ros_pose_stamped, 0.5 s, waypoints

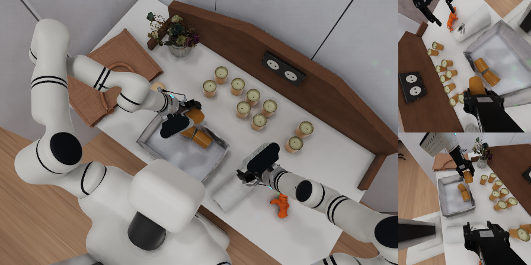R 288 -92 176, 11 43 -89, 97 -25 0, 59. L 344 173 138, 42 -23 -88, -73 48 -48, 51. Camera 76 -66 1118, 22 17 -96, 59 -81 -1
right_pose: {position: {x: 0.2880, y: -0.0920, z: 0.1759}, orientation: {x: -0.771, y: -0.594, z: -0.181, w: 0.142}}
right_gripper: {position: 0.0592}
left_pose: {position: {x: 0.3438, y: 0.1725, z: 0.1382}, orientation: {x: -0.465, y: 0.850, z: -0.207, w: 0.136}}
left_gripper: {position: 0.0506}

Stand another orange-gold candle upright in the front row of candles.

right_pose: {position: {x: 0.2879, y: -0.0921, z: 0.1757}, orientation: {x: -0.771, y: -0.594, z: -0.181, w: 0.142}}
right_gripper: {position: 0.0604}
left_pose: {position: {x: 0.4479, y: 0.1289, z: 0.1250}, orientation: {x: -0.235, y: 0.924, z: -0.091, w: 0.289}}
left_gripper: {position: 0.0367}
